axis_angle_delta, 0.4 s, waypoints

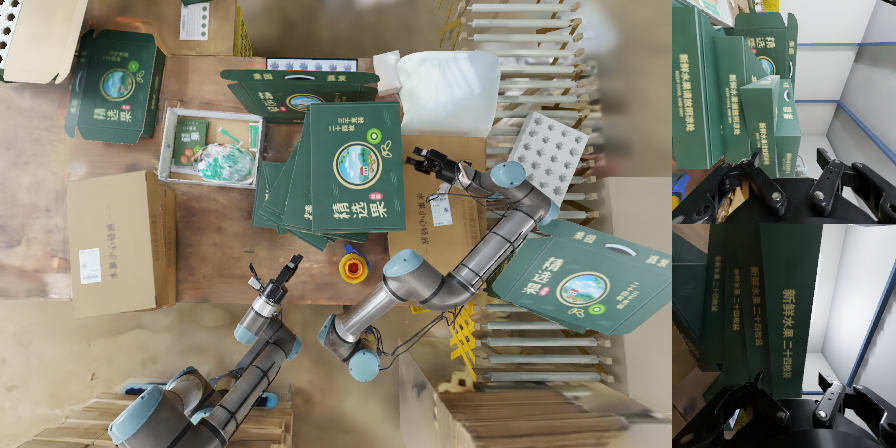R 661 -698 363, 69 72 1, 0 0 100, 88. L 463 -229 359, 59 -81 0, 0 -1 100, 87. Camera 448 -354 1225, 8 -3 -100, -34 -94 0

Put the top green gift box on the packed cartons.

right position: 1.1 2.7 0.0; rotation: -0.04 0.10 -0.99 4.7
left position: 2.4 2.3 0.1; rotation: -0.03 0.01 -1.00 14.5; gripper: 8.8
